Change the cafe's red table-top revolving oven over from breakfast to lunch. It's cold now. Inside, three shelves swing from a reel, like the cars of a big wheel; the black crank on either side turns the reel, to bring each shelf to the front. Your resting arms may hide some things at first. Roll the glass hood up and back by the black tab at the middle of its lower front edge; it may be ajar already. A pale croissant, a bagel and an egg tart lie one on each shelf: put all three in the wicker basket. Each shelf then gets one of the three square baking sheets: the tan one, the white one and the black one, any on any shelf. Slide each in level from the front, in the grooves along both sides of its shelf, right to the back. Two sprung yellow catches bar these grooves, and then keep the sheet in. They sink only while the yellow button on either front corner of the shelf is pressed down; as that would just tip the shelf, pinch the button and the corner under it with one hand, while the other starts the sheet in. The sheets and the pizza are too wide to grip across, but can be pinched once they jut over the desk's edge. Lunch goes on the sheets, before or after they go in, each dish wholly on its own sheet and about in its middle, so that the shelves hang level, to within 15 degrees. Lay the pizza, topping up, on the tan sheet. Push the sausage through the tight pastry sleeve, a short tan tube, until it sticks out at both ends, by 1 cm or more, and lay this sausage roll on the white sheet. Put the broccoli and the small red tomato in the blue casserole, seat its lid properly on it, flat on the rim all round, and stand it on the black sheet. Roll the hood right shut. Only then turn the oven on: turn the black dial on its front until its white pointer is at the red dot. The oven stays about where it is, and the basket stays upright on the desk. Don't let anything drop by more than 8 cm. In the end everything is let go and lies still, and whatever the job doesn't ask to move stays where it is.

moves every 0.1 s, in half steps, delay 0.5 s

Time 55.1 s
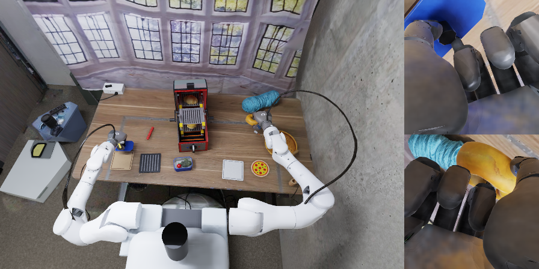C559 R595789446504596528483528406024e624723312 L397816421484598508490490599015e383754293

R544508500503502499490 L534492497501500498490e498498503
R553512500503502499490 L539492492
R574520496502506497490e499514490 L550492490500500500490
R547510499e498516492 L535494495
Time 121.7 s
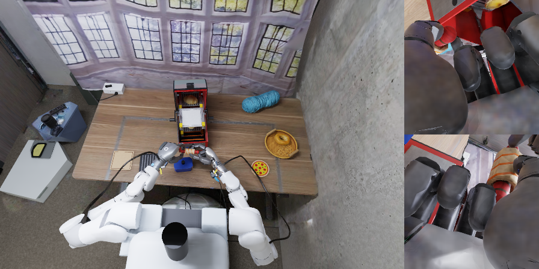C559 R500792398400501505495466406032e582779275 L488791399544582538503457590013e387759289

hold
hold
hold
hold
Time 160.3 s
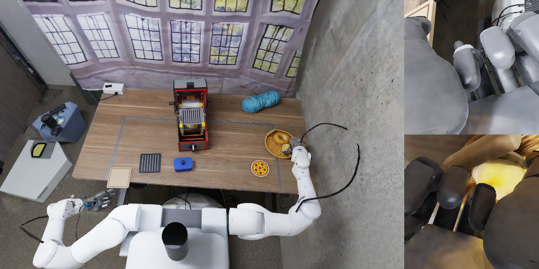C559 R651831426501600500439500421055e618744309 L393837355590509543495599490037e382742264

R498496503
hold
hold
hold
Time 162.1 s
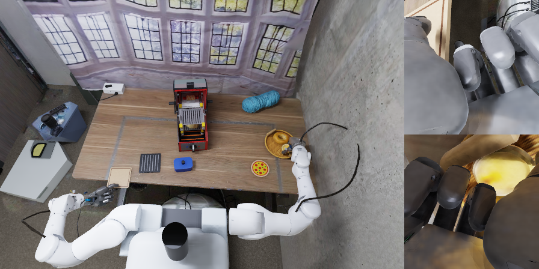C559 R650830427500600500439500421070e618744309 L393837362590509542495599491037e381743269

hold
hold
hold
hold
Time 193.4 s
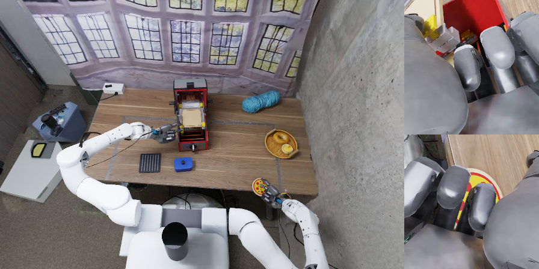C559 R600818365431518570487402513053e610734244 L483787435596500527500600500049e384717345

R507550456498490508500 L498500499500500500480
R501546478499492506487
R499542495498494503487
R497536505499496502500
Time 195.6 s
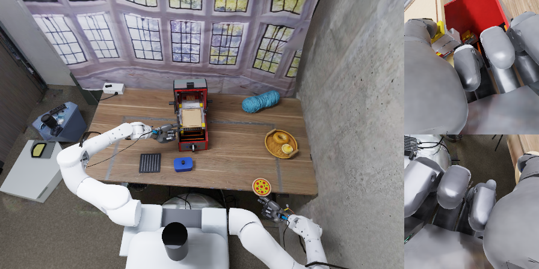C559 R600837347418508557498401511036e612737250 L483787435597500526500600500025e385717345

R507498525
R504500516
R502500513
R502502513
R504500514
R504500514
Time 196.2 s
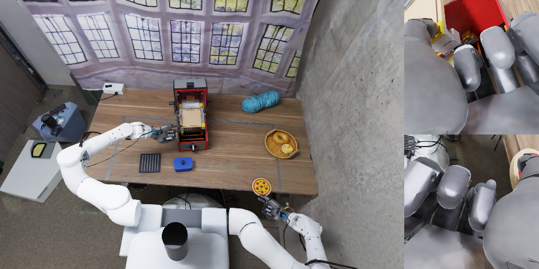C559 R601837351418508557498401511036e613738252 L483787435597500526500600500025e385717345

R502500513
R500500507499500502464
R501500503499500502464
hold
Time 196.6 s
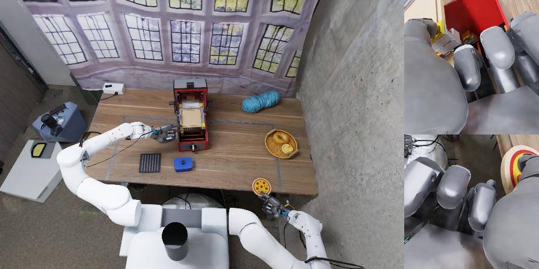C559 R601837353418508557498401511036e614739254 L483787435597500526500600500025e385717345

hold
hold
hold
hold
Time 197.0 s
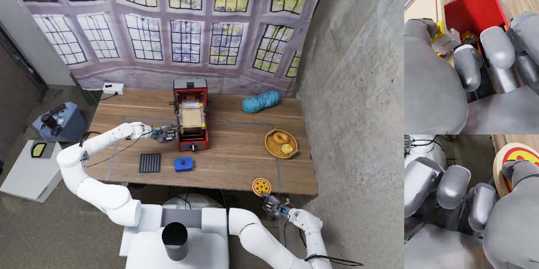C559 R602837355418508557498401511003e614739255 L483787435597500526500600500025e385717345

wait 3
R500478500
R500456500
R495416513503496499500
R490392522504494498500
R468416535504492498500
R449452540504492498500
R438472540503492499500
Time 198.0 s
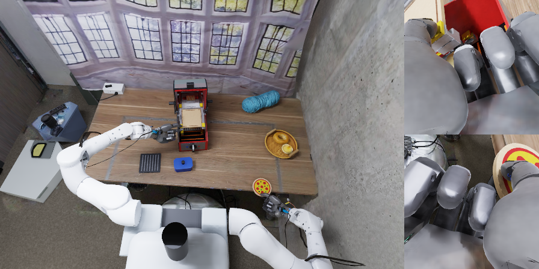C559 R602833355418508557499401512003e615737255 L483787435597500526500600500025e385717345

R457478531
R455486530
R445494535502496501500
R428490541503494502500
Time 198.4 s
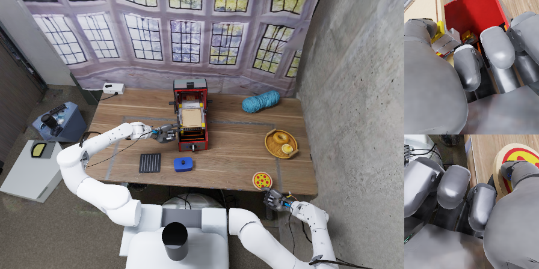C559 R596819360416509553496401512003e616732253 L483787435597500526500600500025e385717345

R451490532504496500500
R451490529503494502500
R444492537
R431488543504494500500e502524533
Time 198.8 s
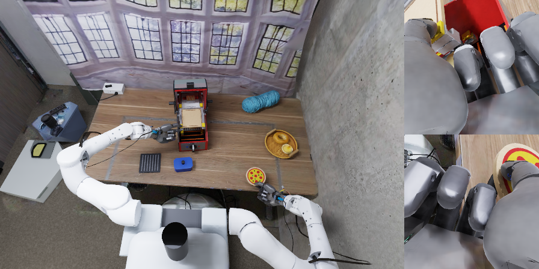C559 R587817366415509551496401511003e617734256 L483787435597500526500600500025e385717345

R450490531e500520523
R450488531502496501500
R442486536502496501500
R430480541503494502500
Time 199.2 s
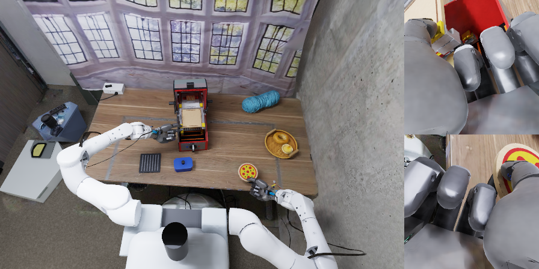C559 R577817372413509549496401510003e617737261 L483787435597500526500600500025e385717345

R452486528
R450482527502496501500
R443478531503496499500
R431470536503494502500
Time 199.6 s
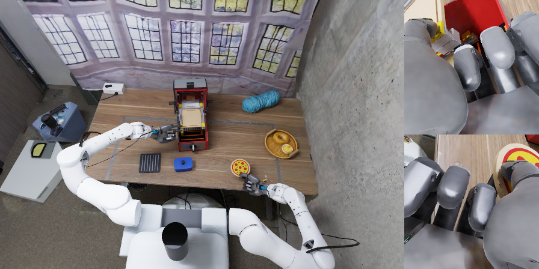C559 R566816378412509546495401510003e618740267 L483787435597500526500600500025e385717345

R451478525
R454474524502496501500
R445468528503496499500
R433458533503494502500
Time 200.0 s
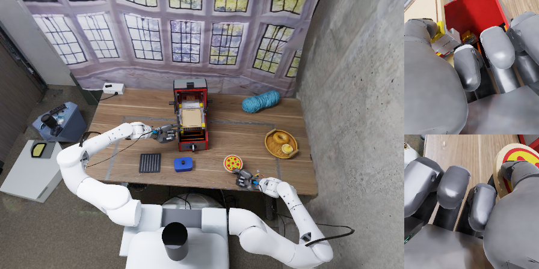C559 R556813383411509544495401509003e619741273 L483787435597500526500600500025e385717345

R453470521
R441458526502494501500e495520541
R419442532500494500500e490526561
R400414537502492504500
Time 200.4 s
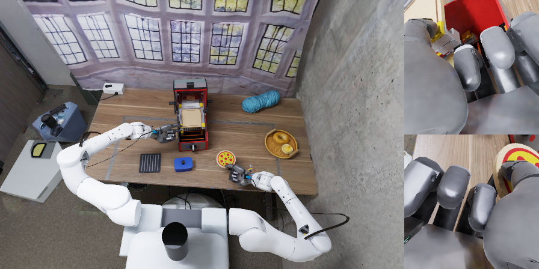C559 R546809388410509542495401509003e620742281 L483787435597500526500600500025e385717345

R403410536502492504500
R406410536502492504500
R404410535502492504500e484504595
R405412540502494504500e478498605
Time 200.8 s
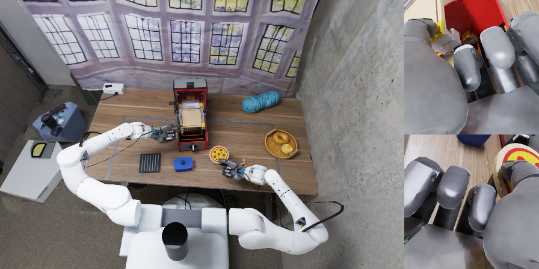C559 R534802393408510539494401510003e620744291 L483787435597500526500600500025e385717345

R408418546503494502500
R432444558502494504500
R458468568e473484583
R481488565e482476563
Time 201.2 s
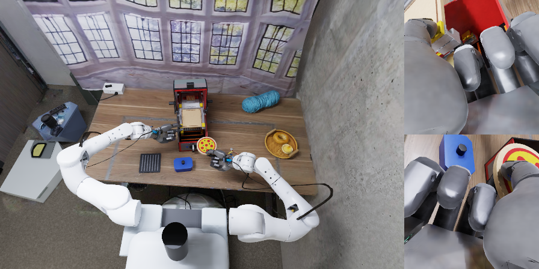C559 R516787399407508535495401511003e616748307 L483787435597500526500600500025e385717345

R485492563
R488498565
R492500562e482476547
R494496538e497466533
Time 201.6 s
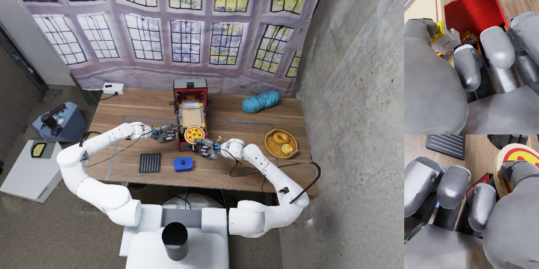C559 R503777410406507532496401510003e611748325 L483787435597500526500600500025e385717345

R498498531
R495500532
R495498532e494476527
R494496527e499468525
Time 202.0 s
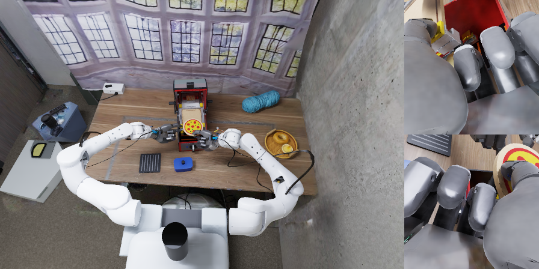C559 R501777422405507532496401510003e607745334 L483787435597500526500600500025e385717345

R499496522
R498498520
R495496516
R495496516e497476517
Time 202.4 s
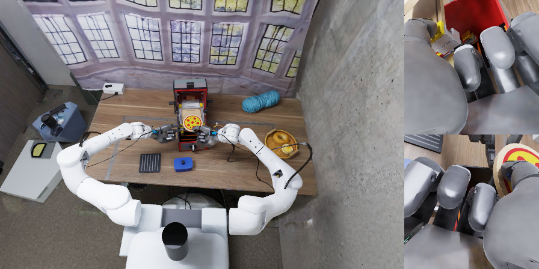C559 R500778428405507532496401510003e606741339 L483787435597500526500600500025e385717345

R496496519e499472518
R501496514
R500496507
R496494502
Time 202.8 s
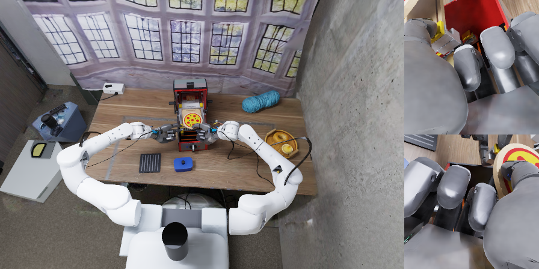C559 R500778431406507532496401510003e605737342 L483787435597500526500600500025e385717345

R496494502
R496496502
hold
hold
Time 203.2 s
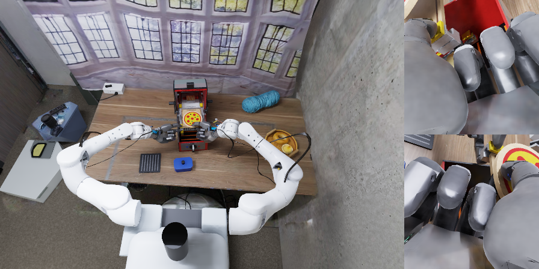C559 R500778433406508532495401510003e605735344 L483787435597500526500600500025e385717345

hold
hold
R499508502
R499518502499500497500
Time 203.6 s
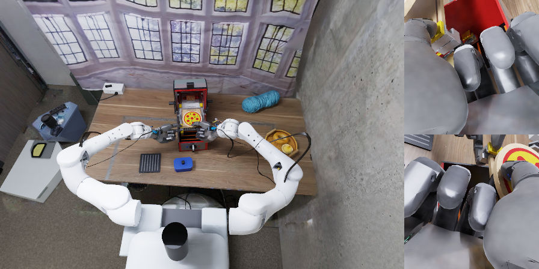C559 R500778434405507532496401510003e605735344 L483787435597500526500600500025e385717345

R500528500
R499528497
R499524497e503490502
R499516497e505486503
R504514498
R501514498
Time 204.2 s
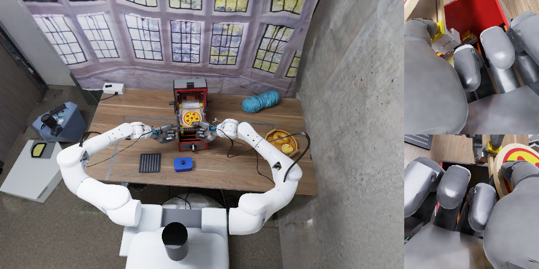C559 R500780434406508532495401510003e605735345 L483787435597500526500600500025e385717345

R501518498
R504518498
R502514497
R501508498
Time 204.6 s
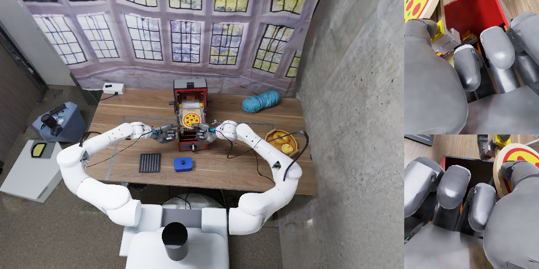C559 R499783434406508532495401510003e605734345 L483787435597500526500600500025e385717345

R501506498
R499504497
R499504497
R499504497
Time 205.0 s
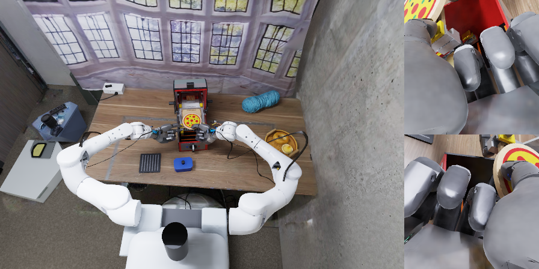C559 R499785434406508532495401510003e604735345 L483787435597500526500600500025e385717345

R499504497
hold
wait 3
R500502500500498500516
R500504500500498500516
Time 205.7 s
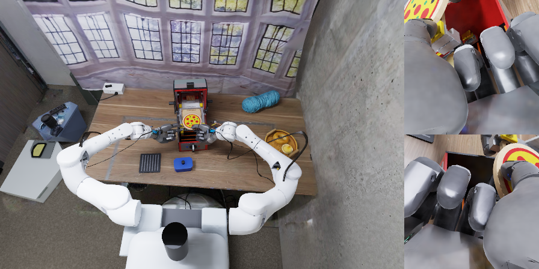C559 R500785434406508532495401510003e604735345 L483787435597500526500600500025e385717345

R502504501500500500523
R502504501500500500517
R504504486499500502512
R505506471499500502506
R511506458
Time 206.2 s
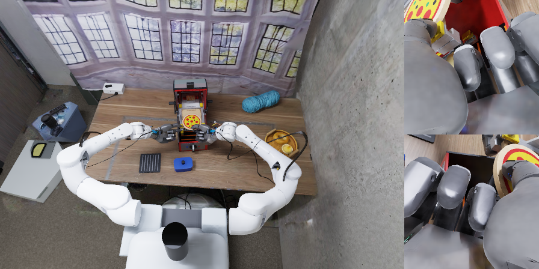C559 R499786434405508531495401510012e604735345 L483787435597500526500600500025e385717345

R511504453e530488471
R507516472e517492482
R503528490
R500518512
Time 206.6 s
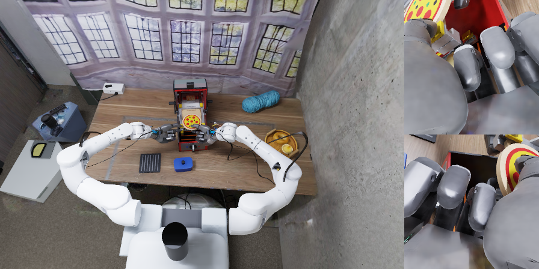C559 R500787431405508531495401510032e606735343 L483787435597500526500600500025e385717345

R500506521
R499496522
R500494516
R501494514
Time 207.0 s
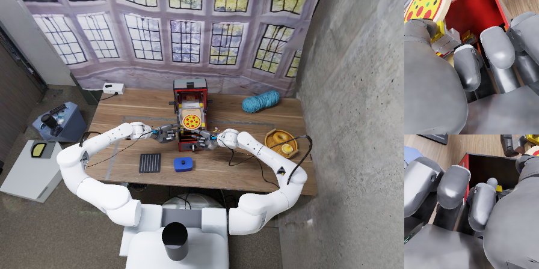C559 R501789425405507531496401510032e609735340 L483787435597500526500600500025e385717345

R499494513
R500492516
R500492516
R499494513
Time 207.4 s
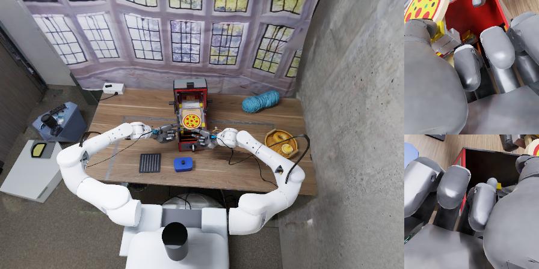C559 R501790429405508532495401511032e607735342 L483787435597500526500600500025e385717345

R500496507
hold
hold
hold
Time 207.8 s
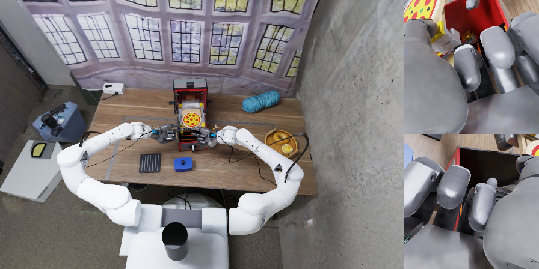C559 R501790431405508531495401511032e606735343 L483787435597500526500600500025e385717345

hold
R500498507
R499498513
R498498511
R498500511
R499500513
R500500512
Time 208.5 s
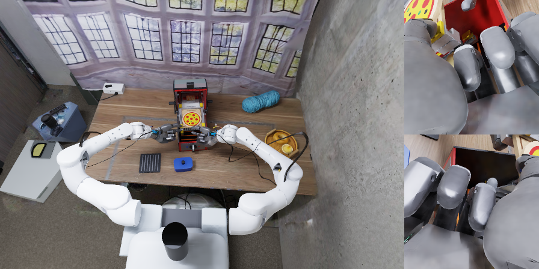C559 R501789432405508531496401511032e605735344 L483787435597500526500600500025e385717345

R500502507
hold
hold
hold
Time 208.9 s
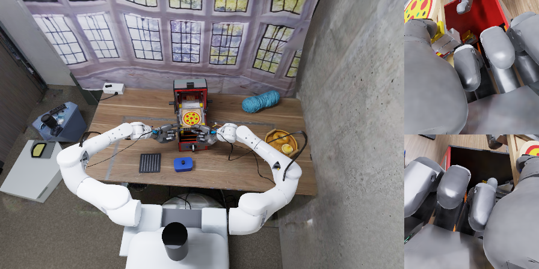C559 R500789435405507531496401511032e604735345 L483787435597500526500600500025e385717345

hold
R501502494
R501504487
R501504487
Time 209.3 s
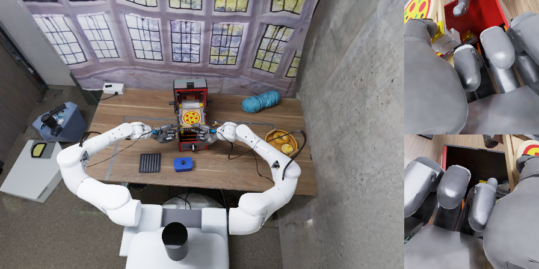C559 R500789436405507531496401510032e604735346 L483787435597500526500600500025e385717345

R501504487
R504502486
R503502488
R501502494
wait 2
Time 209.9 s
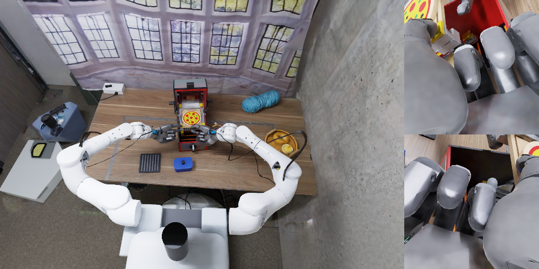C559 R500789434405507531496401510032e605735345 L483787435597500526500600500025e385717345

hold
hold
hold
hold
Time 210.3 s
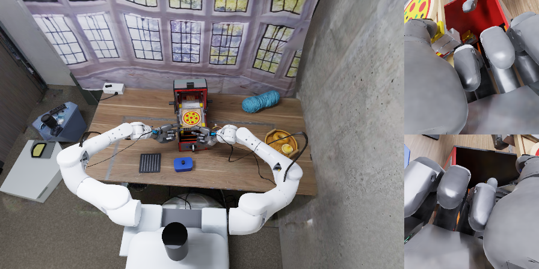C559 R500790432405508531495401511032e605735344 L483787435597500526500600500025e385717345

R500500507
R499500513
R499498513
R497496512
R496498514
R496498511
R497498505
hold
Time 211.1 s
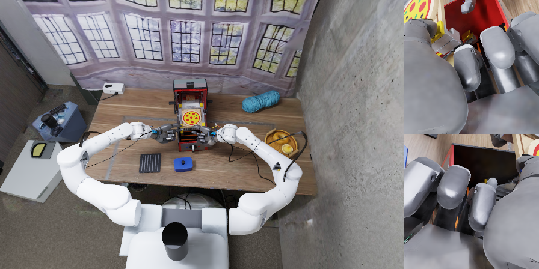C559 R501790434405508532495401511032e605735345 L483787435597500526500600500025e385717345

hold
hold
R502490480 L498502499500500500514
R502482460
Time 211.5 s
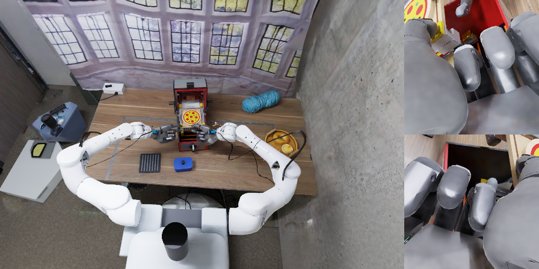C559 R501790435405508532495401511032e604735345 L483787435597500526500600500025e385717345

R512482443502502501500 L498502499500500500518
R522484434 L500502500500500500509
R528486428503502499500
R517490454
R530482480506504501500 L493500500500500500513
R552468498510508503500 L484498500500500500513
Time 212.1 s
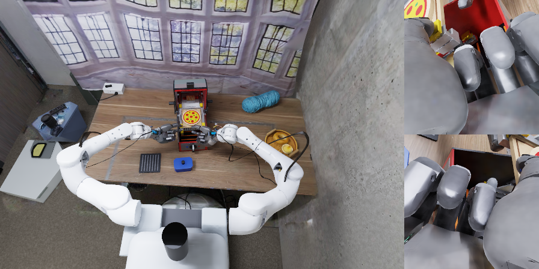C559 R501787429406507532496401509032e608734341 L483787435597500526500600500035e384717345

R567462500512510503500 L478498499500500500506
R545474498508506502500 L484498500
R535486520508506502500 L472496505502498501500
R537490544512508503500 L458494508503496499500
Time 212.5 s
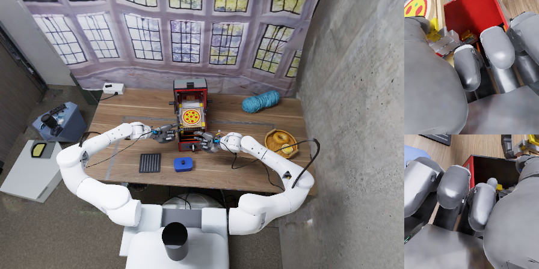C559 R506784420406506533497400507032e615730332 L482787435597500526500600500044e384716344

R548492560515512502500 L448492509503494499500
R536496542510508503500 L464496507
R528502544508508502506 L478494526507490500500
R527506557511508502506 L485492547513484498500
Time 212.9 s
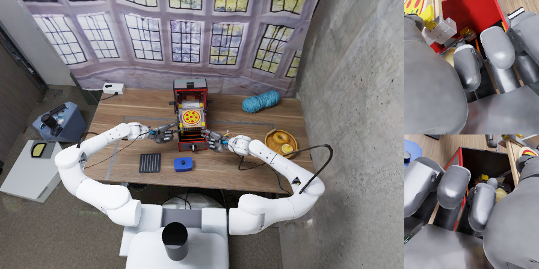C559 R515778421408501538499400500032e620726325 L478787435597500526500600500050e383716343

R527508569512510503500 L485496554514480496500
R520508546507506504500e488528509 L492498534508486498500
R517510547507506504500e485532510 L494498534508488498500
R519510559510508503500 L492494546513484498500
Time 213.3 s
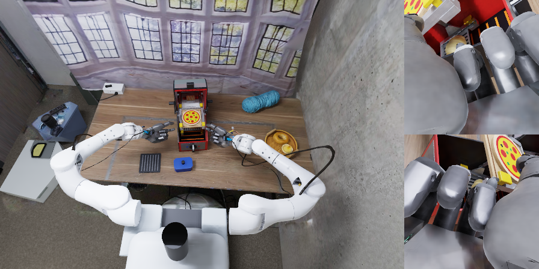C559 R522776431410496543500400491035e620727325 L470786438595499531500600503050e381716340

R522510570510510503500 L490494554514480496500
R516508548506506501500 L493498535508486498500
R515508550508506502507 L492498534508488498500
R519506564510506503507 L485494547513482498500
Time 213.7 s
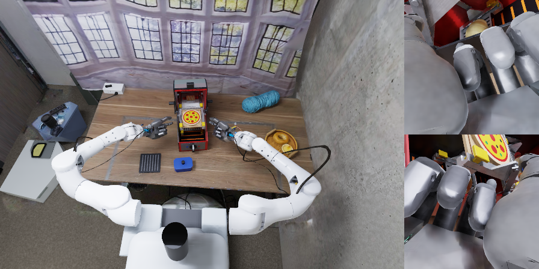C559 R527777443412491547502401484037e617731328 L467786447591495542501599511050e382718340

R523510571510508503500 L483494553514480496500
R517506551508506502500 L492498534509488496500
R515508550508506502500 L485498530508486498500
R518508561511508502500 L475492539513482498500
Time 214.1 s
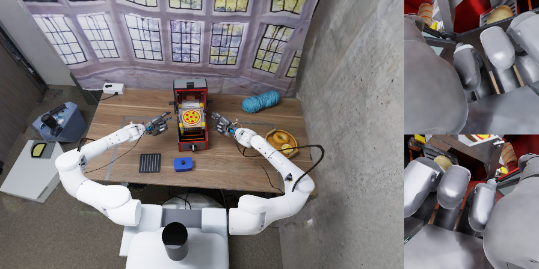C559 R530778454415486550503403477040e613736332 L465785456585490551501598519050e383720342

R522508570511510502500 L473492542514482496500
R517506551508506502500 L480496530508486498500
R493504540506504501505 L499496525508488498500
R479506536506506501505 L513492526508488498500e521530512
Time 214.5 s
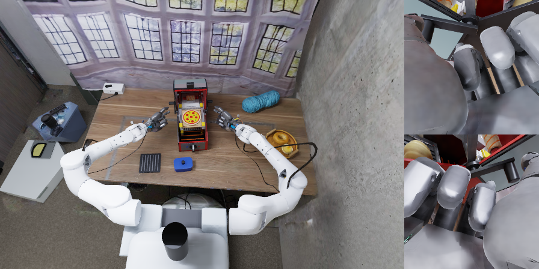C559 R533780466417481553504404471043e608739337 L461784465578484560499596527050e385724344

R470502529505504503500 L519494523508490498500e521528512
R482504515 L511496513504494498500
R487500506 L515500506
R483498502 L519496504
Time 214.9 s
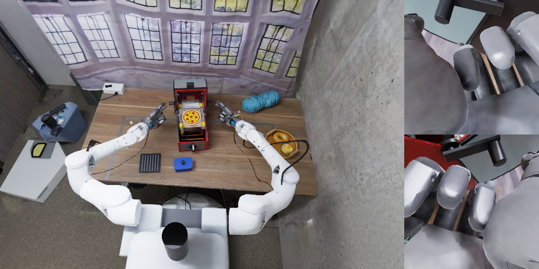C559 R536781477420477556503406465045e602742343 L457783472570478567497594534050e388727346

R479498500 L521494503
R479498497 L520494502
R483500497 L520494502
R483500497 L519494504
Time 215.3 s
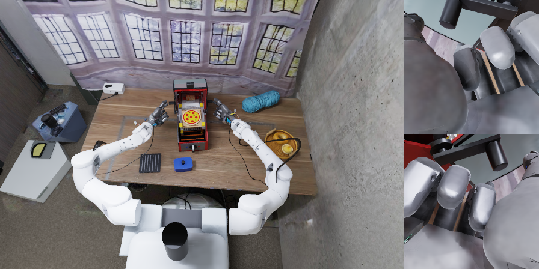C559 R532782481421475556503407463047e598744346 L459783475567476570496593536050e391731348

R481502496 L519496504
R486502496 L514496504
R492504498 L506496501
R497504498e495510497 L502496501
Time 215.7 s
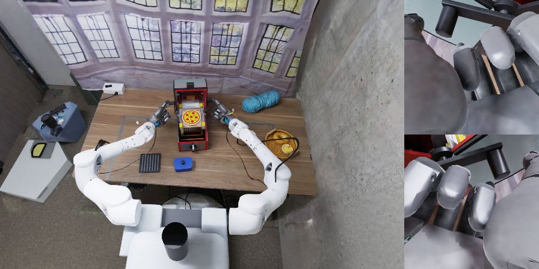C559 R528781481421475556503407463047e597745346 L463782475567476570496593536050e392731349

R498504499 L502496501
L502496501
R503502499 L502496501
L502496501
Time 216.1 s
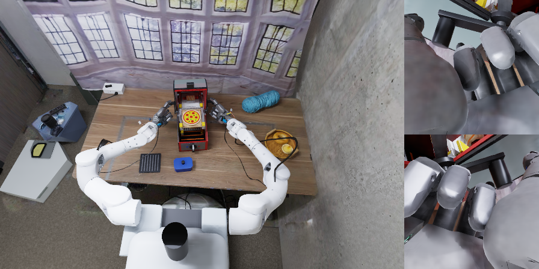C559 R526781480421474556503407462047e596745346 L465782475567475570496593537050e394732350

L502496501
hold
hold
hold
